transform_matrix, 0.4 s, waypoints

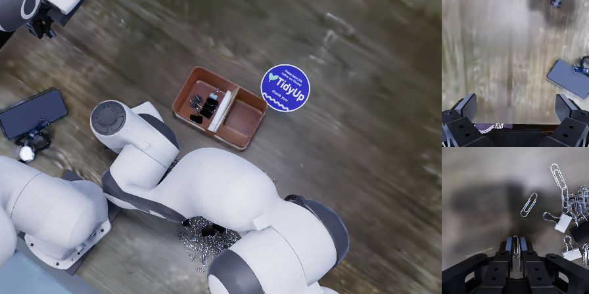R 205 283 20, 0 0 -100, -34 -94 0, 7. L 325 488 327, -2 2 -100, -100 -1 2, 85. Camera 156 -9 1252, 14 10 -99, 57 -82 0
right matrix: 0.939 -0.343 -0.002 0.205 -0.343 -0.939 0.000 0.283 -0.002 0.000 -1.000 0.020; gripper: 0.007
left matrix: 0.014 -1.000 -0.016 0.325 -1.000 -0.014 0.021 0.488 -0.021 0.016 -1.000 0.327; gripper: 0.085

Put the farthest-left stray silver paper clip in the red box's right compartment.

right matrix: 0.905 -0.425 -0.002 0.207 -0.425 -0.905 0.001 0.281 -0.002 0.000 -1.000 0.066; gripper: 0.000
left matrix: 0.014 -1.000 -0.014 0.325 -1.000 -0.014 0.015 0.488 -0.016 0.014 -1.000 0.327
